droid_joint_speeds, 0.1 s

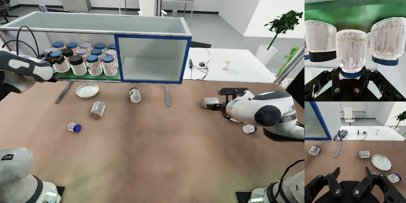R joints 20 -31 7 -164 -86 163 104, 405 -329 260, 75 -1 -66, 3 -100 4, 88. L joints 18 -1 -6 -133 -155 136 -18, 686 622 385, 100 -8 -2, 8 100 0, 70. Camera -144 34 822, 71 -1 -71, 2 -100 3

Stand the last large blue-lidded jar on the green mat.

[0.00, 0.00, 0.00, 0.00, 0.00, 0.00, 0.00, 0.00, 0.01, 0.04, 0.00, 0.00, -0.04, -0.07, 0.04, 0.32]
